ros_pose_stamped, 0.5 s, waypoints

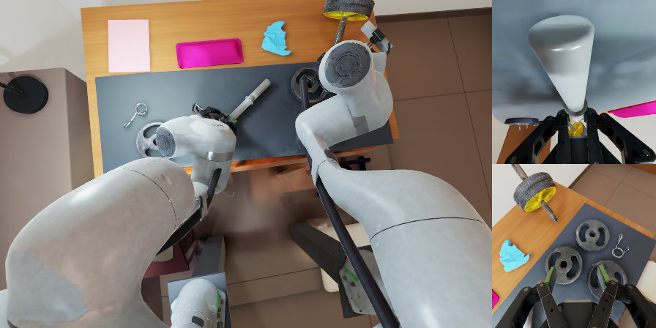R 677 -238 167, 35 -48 -80, -80 -60 1, 83. L 622 112 18, 35 -46 -81, 81 59 1, 28. Camera 396 136 737, 7 -8 -99, -14 -99 7
right_pose: {position: {x: 0.6769, y: -0.2381, z: 0.1674}, orientation: {x: 0.851, y: -0.421, z: 0.279, w: 0.143}}
right_gripper: {position: 0.0828}
left_pose: {position: {x: 0.6221, y: 0.1123, z: 0.0184}, orientation: {x: 0.434, y: 0.848, z: -0.133, w: 0.274}}
left_gripper: {position: 0.0282}

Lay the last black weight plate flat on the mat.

right_pose: {position: {x: 0.6784, y: -0.2379, z: 0.1687}, orientation: {x: 0.851, y: -0.421, z: 0.280, w: 0.142}}
right_gripper: {position: 0.0833}
left_pose: {position: {x: 0.6230, y: 0.1122, z: 0.0136}, orientation: {x: 0.434, y: 0.848, z: -0.133, w: 0.274}}
left_gripper: {position: 0.0776}
